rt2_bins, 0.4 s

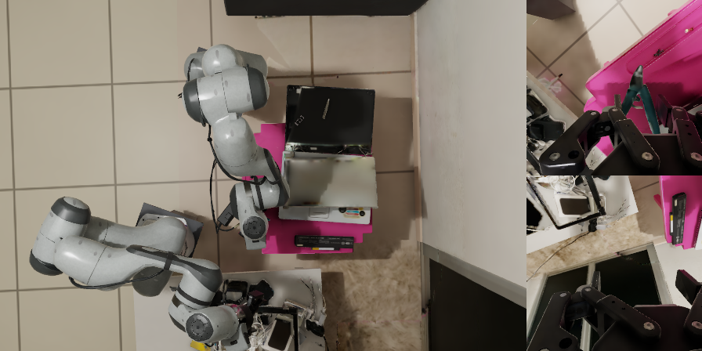R 345 -361 393, 47 2 -88, 0 100 2, 87. L 241 -116 99, 0 0 -100, 32 95 0, 44. Camera 183 36 2012, 2 0 -100, 94 33 2

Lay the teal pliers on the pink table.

0 128 128 128 128 128 128 1 148 109 107 128 127 128 242
